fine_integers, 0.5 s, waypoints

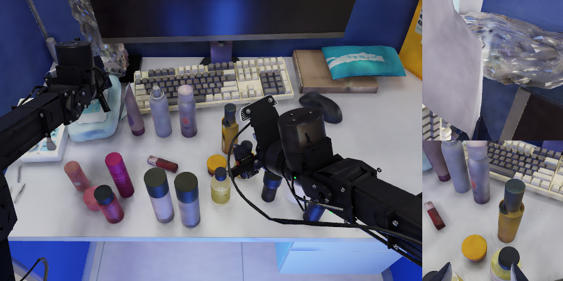R 407 -50 175, 69 48 -54, 57 -82 0, 47. L 628 296 161, 89 12 -44, 40 26 88, 4. Camera 5 -2 710, 60 3 -80, 4 -100 -1
40732,-4971,17459,-24115,-7620,-13188,4735,62816,29582,16092,12492,17659,9216,389

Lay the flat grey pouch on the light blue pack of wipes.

44595,2194,18301,-24126,-5512,-15223,4708,63609,31290,10159,12076,18745,9137,0
